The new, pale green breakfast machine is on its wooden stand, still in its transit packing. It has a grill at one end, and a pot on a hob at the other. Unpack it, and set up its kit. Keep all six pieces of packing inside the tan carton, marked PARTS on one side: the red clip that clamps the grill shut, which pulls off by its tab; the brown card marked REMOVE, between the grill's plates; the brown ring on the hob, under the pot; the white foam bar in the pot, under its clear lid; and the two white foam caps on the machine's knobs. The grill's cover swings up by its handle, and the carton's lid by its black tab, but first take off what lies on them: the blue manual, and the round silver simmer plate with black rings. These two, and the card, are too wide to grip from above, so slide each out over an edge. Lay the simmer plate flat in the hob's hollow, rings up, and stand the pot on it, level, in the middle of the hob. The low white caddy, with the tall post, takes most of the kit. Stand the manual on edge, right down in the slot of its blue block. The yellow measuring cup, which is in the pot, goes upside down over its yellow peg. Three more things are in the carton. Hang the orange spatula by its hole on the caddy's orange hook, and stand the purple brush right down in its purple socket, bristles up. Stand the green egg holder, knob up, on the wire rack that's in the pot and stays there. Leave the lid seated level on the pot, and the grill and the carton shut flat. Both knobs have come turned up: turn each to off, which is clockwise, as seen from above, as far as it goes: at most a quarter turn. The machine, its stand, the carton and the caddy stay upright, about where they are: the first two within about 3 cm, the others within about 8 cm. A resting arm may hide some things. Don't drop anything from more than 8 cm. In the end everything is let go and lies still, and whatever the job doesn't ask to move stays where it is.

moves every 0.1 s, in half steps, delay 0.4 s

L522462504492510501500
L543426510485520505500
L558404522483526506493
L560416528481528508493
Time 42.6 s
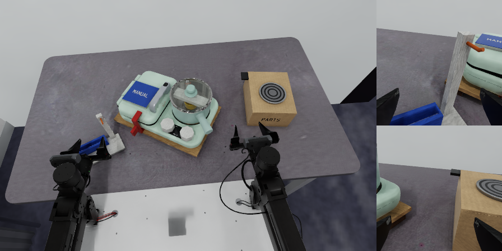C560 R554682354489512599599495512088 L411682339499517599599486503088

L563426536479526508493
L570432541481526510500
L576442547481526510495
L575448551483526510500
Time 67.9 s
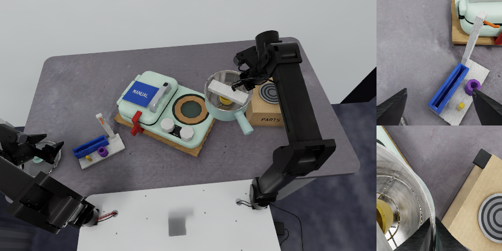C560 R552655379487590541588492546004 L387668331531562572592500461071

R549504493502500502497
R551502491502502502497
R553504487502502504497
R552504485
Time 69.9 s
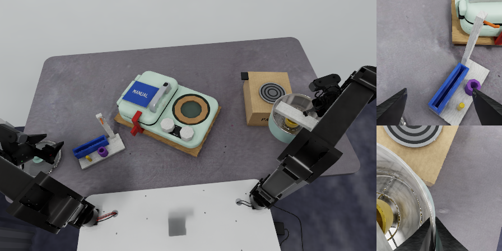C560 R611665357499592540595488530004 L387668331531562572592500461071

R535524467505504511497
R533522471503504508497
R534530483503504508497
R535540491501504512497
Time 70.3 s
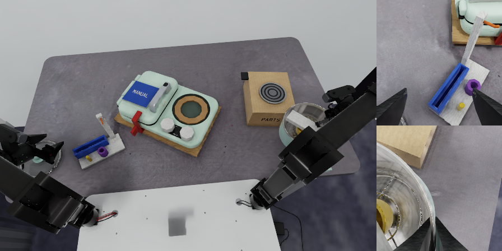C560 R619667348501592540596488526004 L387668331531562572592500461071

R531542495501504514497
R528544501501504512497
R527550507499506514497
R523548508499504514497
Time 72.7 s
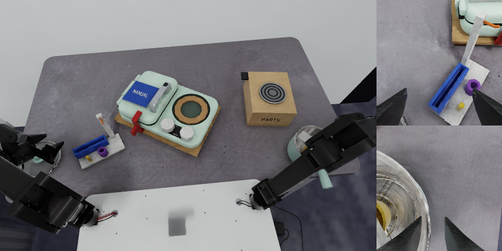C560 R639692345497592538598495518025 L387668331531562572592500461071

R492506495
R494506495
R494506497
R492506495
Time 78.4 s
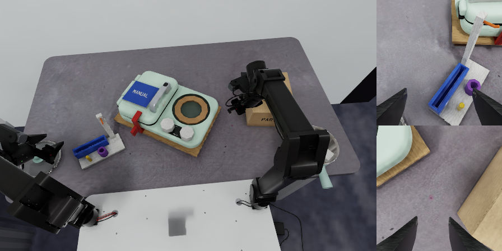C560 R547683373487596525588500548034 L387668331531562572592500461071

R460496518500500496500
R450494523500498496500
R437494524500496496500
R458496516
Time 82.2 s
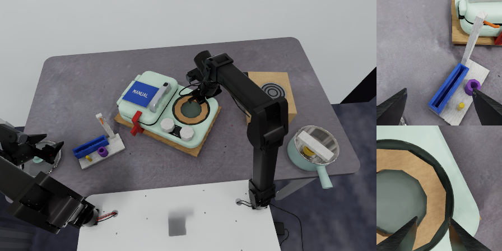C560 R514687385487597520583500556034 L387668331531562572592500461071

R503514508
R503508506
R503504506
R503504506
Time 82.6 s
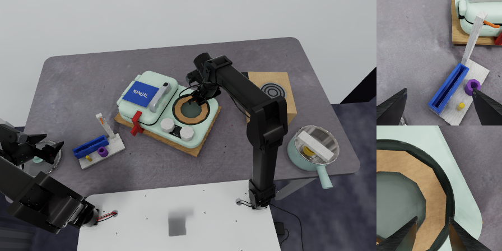C560 R513689386487597520583499556034 L387668331531562572592500461071

R503502506
R505502507
R505502507
R504502504
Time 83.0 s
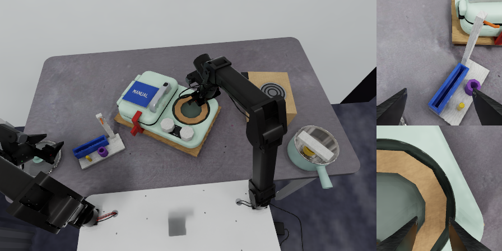C560 R513690386487597520583499556034 L387668331531562572592500461071

R503502506
R505502507
R506502505
R504502504
R505502507
R505502507
R503500506
R501518510504504496500
R499536514504504496500
R499530512504504496475
R501512510504502498475
R503500508504502498486
R503500508502502496486
R505500509502502496486
R505460507
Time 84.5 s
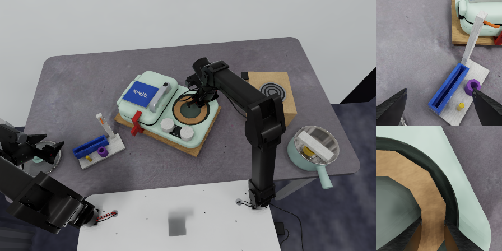C560 R513695387487597520583499556023 L387668331531562572592500461071

R506420505
R508438503
R510482497
R508504497
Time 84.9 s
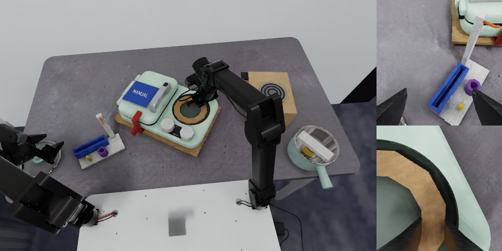C560 R512693387487597520583499556023 L387668331531562572592500461071

R506504503
R506502503
R506502503
R506502503
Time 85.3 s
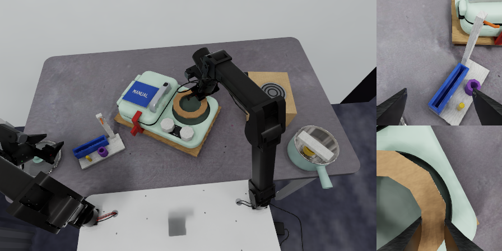C560 R512684387487597521583499556023 L387668331531562572592500461071

R506502505
R506502505
R506502505
R506502505
R506502505
R506502505
R529476473508502501490
R548450442512502505490
R558446441514502505490
R553468451512502503490
R553486453508500501490
R533488473
R535494475506500501490
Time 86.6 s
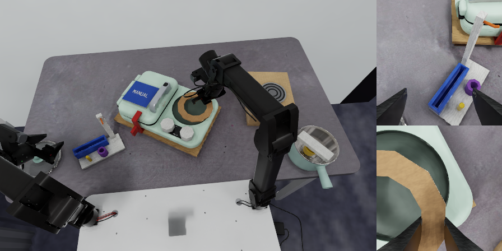C560 R520677379485595526584498554023 L387668331531562572592500461071

R548506464
R560504458504502500490
R537500475
R533506475504500500490
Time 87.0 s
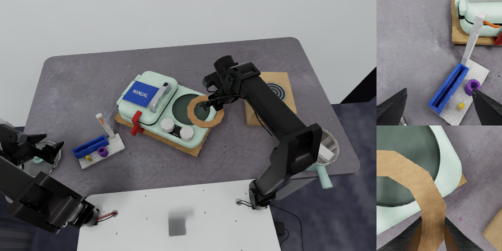C560 R528677371485595528584497553024 L387668331531562572592500461071

R544516464502502500490
R554518457
R535510473
R529520475502500498490
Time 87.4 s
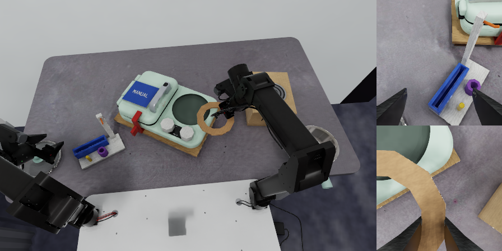C560 R539679363485595529586497552024 L387668331531562572592500461071

R533534467
R542542460500502498490
R526524478
R517534494500500498490
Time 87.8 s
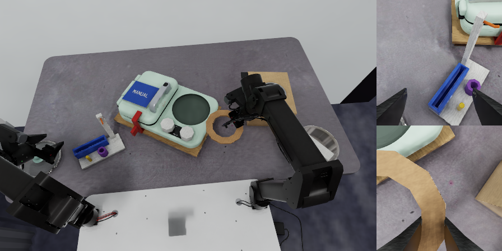C560 R546683356487595529587497550024 L387668331531562572592500461071

R514554503498500498490
R516568502494502497490
R511570507496500498490
R505570513498500498490
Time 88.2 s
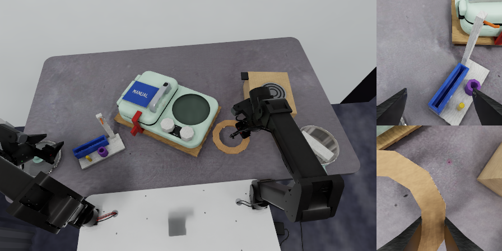C560 R551689351488595527587497549024 L387668331531562572592500461071

R503570514498500500490
R503542514
R501536510
R499544508
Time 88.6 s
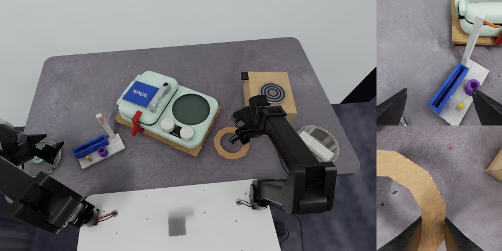C560 R553704350489597521588499548024 L387668331531562572592500461071

R500532504
R499512508
R499504508
R500504502502500498515
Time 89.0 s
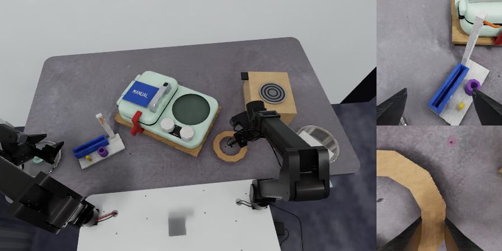C560 R554715351489597520588500548024 L387668331531562572592500461071

R500502500502500498515
R500500500500498498511
hold
R504460500
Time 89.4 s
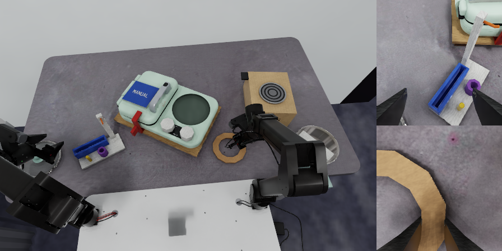C560 R553716352489597521588500548026 L387668331531562572592500461071

R504422498
R504438498
R505480492
R505500492
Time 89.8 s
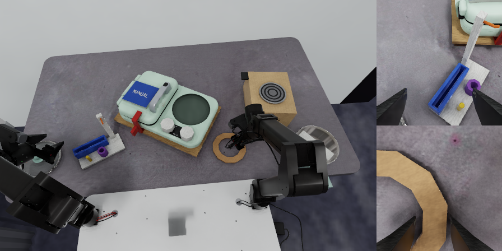C560 R553714352489597520587500548037 L387668331531562572592500461071

hold
hold
hold
hold
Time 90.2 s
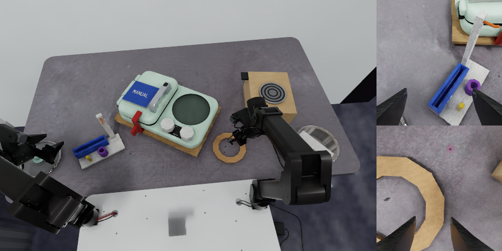C560 R553706352489597521587500548037 L387668331531562572592500461071

R508458521510506501500
R512416541520510502500
R521400556522516504500
R529408557518522506500
R533434555512524505507
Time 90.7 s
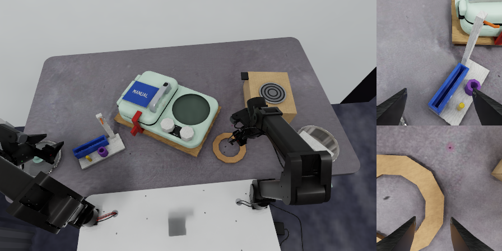C560 R554704353489597522588499548037 L387668331531562572592500461071

R533454555507522507507
R533466553505520507500
R519478534506514505500
R521484536506514505500
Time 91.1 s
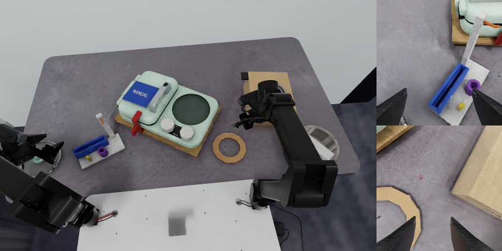C560 R559685365491592537593494536040 L387668331531562572592500461071

R533482549506518505500
R542476562508522505500
R524484540506514505500
R528488539506514505508
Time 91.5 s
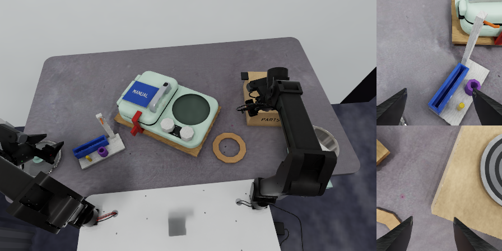C560 R565681373494591541596495526044 L387668331531562572592500461071

R540486546506518505508
R547486553508520505500
R533490537506514503500
R527494531506512503500
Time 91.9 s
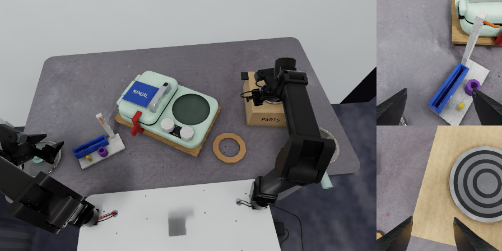C560 R573677383497590544599496514049 L387668331531562572592500461071

R527494529506510503500
R527494529504510502500
R522494524504508502500
R516498520504508504500
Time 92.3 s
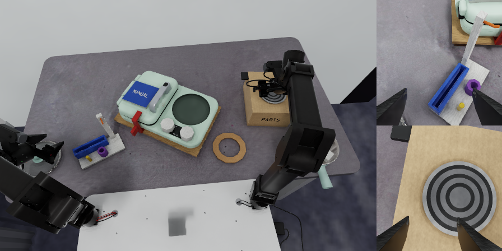C560 R579675389500588547600497506051 L387668331531562572592500461071

R513498515504506504500
R511498515504504502500
R511496515504504502500
R512498517502506502500
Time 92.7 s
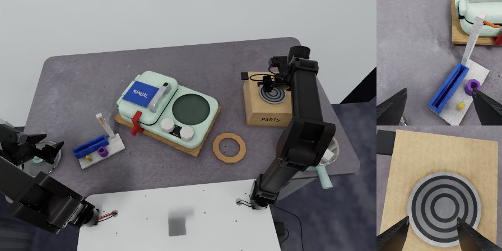C560 R584675393502588548600497500051 L387668331531562572592500461071

R512498517502506502500
R507500511
R502502504
hold
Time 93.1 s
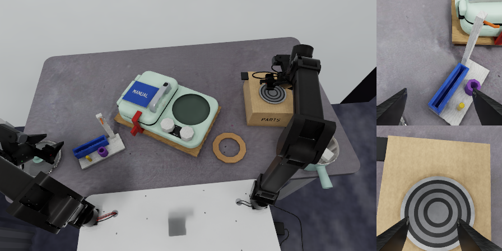C560 R586674395503587549600498498051 L387668331531562572592500461071

hold
hold
hold
hold
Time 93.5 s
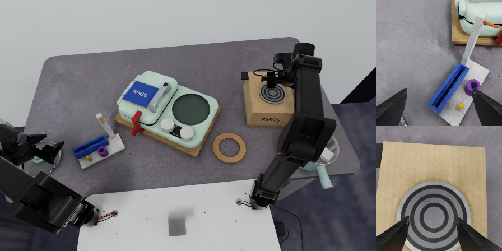C560 R587674396503587550600499496051 L387668331531562572592500461071

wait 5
R502512526490500501500
R503526553480500500500
R502536558472500499500
R501544548470500501500
R502550542470502501500
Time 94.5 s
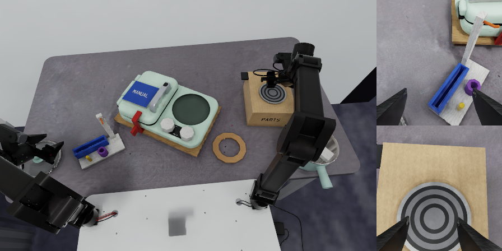C560 R587674399503587549600499496051 L387668331531562572592500461071

R502540520478502500500
R500542502482502500500
R502544500486500499500
R502536484488500499500
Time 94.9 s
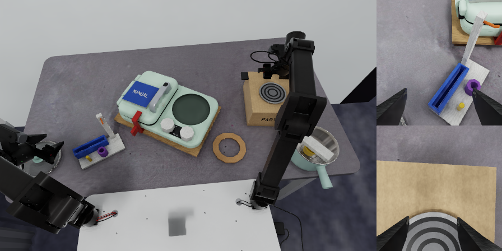C560 R587682412502594534600499497051 L387668331531562572592500461071

R501518464488500499500
R501514448486500501500
R500514440482500500500
R502516438482500500500
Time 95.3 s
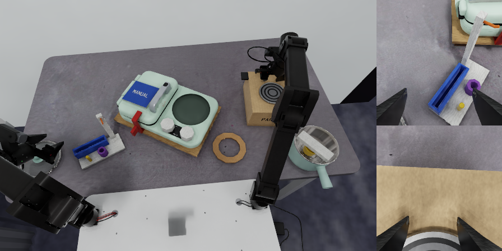C560 R587689412502596527600499497051 L387668331531562572592500461071

R500516436482500500500
R502516434480500500500
R502518434480500500500
R501518432478500500500
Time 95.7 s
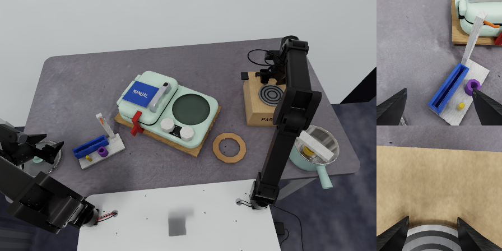C560 R587689405502597524600499497051 L387668331531562572592500461071

R501518430478500500500
R501518446480500500500
R504518460482500500500
R503480468488496497500
